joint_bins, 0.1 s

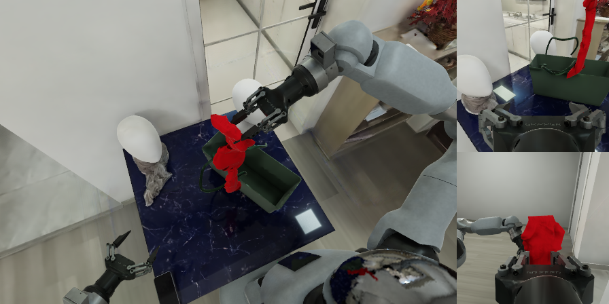R joints -114 -44 108 93 102 -28 -57, 371 45 684, -11 94 -33, 99 12 2, 35. L joints 148 -38 -116 -118 -60 23 63, 326 353 366, 58 -66 -48, -75 -66 0, 102. Camera 136 164 1109, 42 -19 -89, -42 -91 0

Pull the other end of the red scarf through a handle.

129 130 128 127 131 126 130 0 128 130 127 129 128 128 130 255
